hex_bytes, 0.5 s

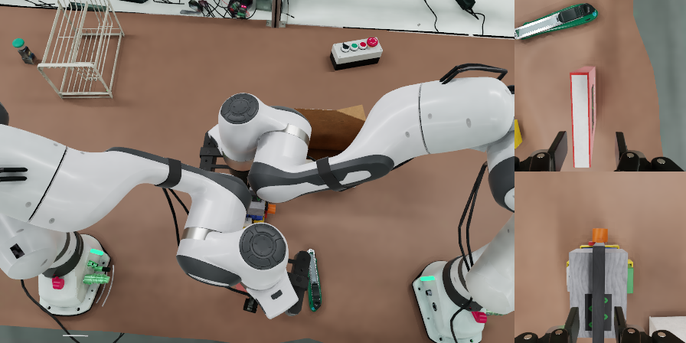R -25 910 390, 0 100 0, 9 0 100, 36. L 5 896 137, -1 100 0, -25 0 -97, 48. Camera 1110, 1 90 43, 100 -1 0

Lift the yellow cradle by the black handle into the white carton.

8048088038008008009918007F88087FF803807740
